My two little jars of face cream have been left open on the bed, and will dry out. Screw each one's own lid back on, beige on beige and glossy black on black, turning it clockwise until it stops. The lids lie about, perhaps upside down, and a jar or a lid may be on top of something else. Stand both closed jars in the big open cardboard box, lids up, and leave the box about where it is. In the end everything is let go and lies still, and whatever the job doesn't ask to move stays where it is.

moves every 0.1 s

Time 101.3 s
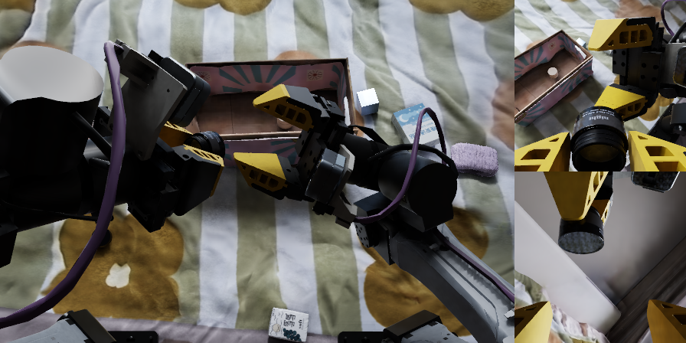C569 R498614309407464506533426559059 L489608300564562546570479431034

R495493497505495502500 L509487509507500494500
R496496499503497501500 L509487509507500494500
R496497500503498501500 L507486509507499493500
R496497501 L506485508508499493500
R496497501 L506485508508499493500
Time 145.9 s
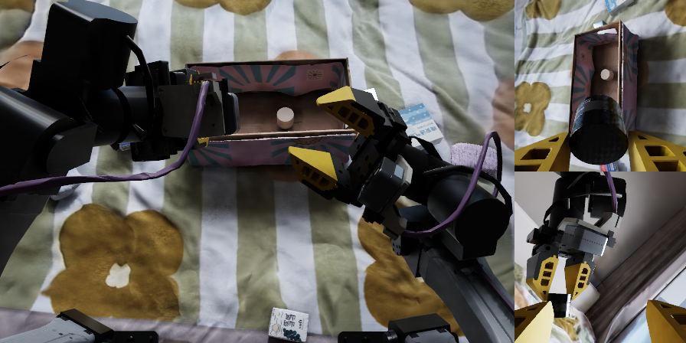C569 R514613310409463520542425551057 L486630324555571544510547412034

R504510504498503499500 L499527528495495509490
R504510504498503499500 L499524528496496509490
R504509504499503499500 L501528532495496510490
R504509504499503499500 L499522527497496509490
R504509504499503499500 L499519528498496509490
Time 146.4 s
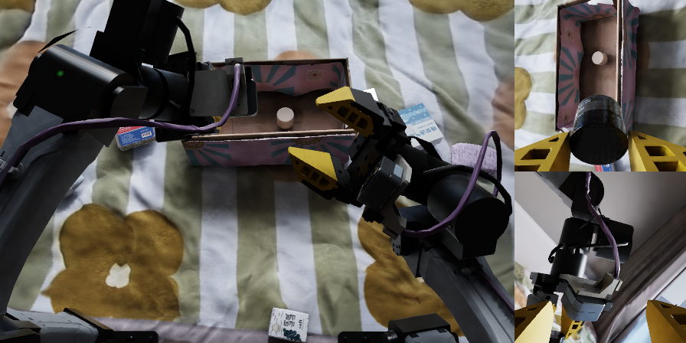C569 R513614310409464521542425552057 L488643334546580538508539408034

R504509504499503500500 L499516528498496509490
R504509504499503500500 L501520533497496510490
R504509504499503500500 L500519527497497509490
R504509504499503499500 L499522525496497510490
R504509504499503499500 L499521526496497510490
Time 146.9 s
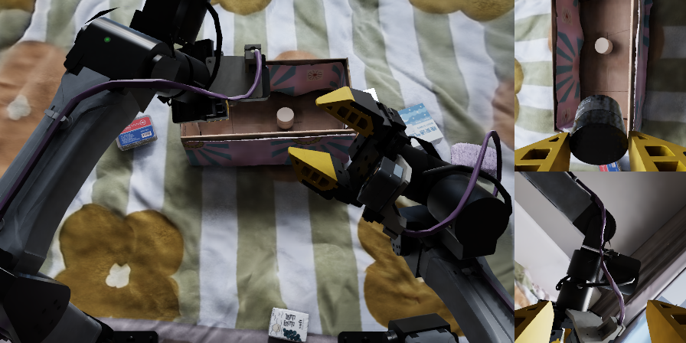C569 R513614310409464520541425552057 L490652345537586535507535407034

R504509505499503500500 L500525531495497511490
R504509504499503500500 L498523522494498510490
R504509505499503500500 L496527519492498512490
R504509505499503500500 L495527519492498513490
R504509505499503500500 L496529523492498514490
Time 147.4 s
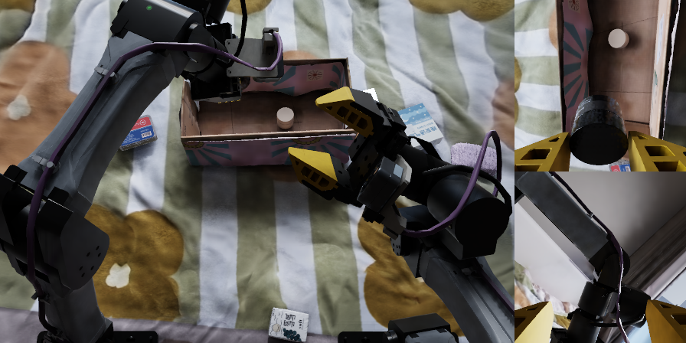C569 R513614310409464520541425552057 L493661357529590533506533406034

R504509505499503500500 L496536522490498515490
R504509505499503500500 L495540520488498516490
R504507504499503500500 L492531511489498514490
R503504503 L491530504489499513490
R502501502 L489531497488499513490
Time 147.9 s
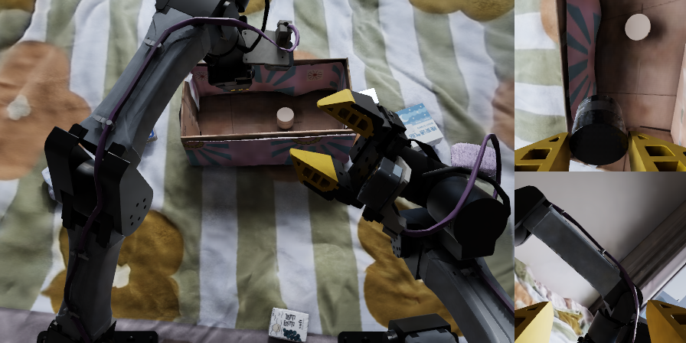C569 R514616311409465522542427554057 L495672368519594527505527404034

R501500501 L490533495487500512490
R501500501 L490536492487500511490
R501500501 L489535488487500510490
R501500502 L489528486488500510490
R501500502 L489523487489500509490
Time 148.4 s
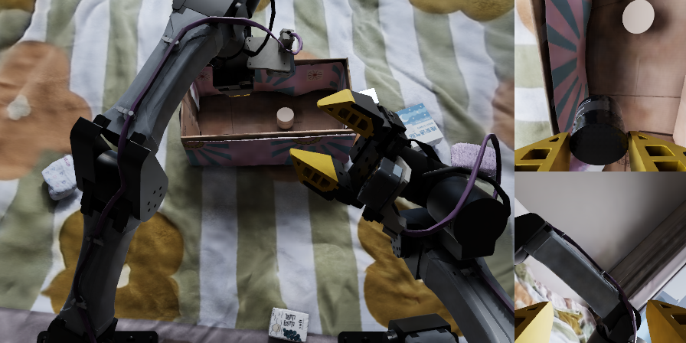C569 R514616311409465522542427554057 L495681370514597520504520402034

L490522488490500508490
L489520487490500508490
L490518487491500507490
L490516487491500507490
L490517488491500507490
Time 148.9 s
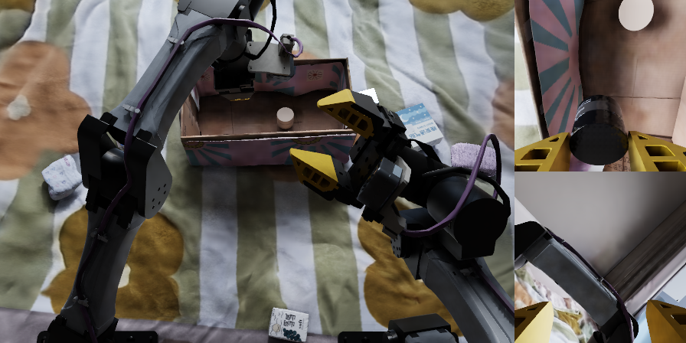C569 R514616311409465522542426553057 L495685370512598518503517402034

L490519488491500508490
L490517488491500507490
L490514488492500507490
L490510488493500506490
L490508488493500506490
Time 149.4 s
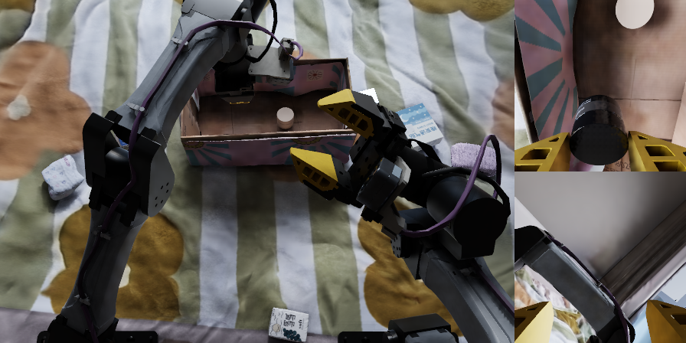C569 R514616311409465523542426552057 L495688370511598516503515401034

L490508488493500506490
L490508488493500506490
L490508488493500506490
L490508488493500506490
L491508488493500506490
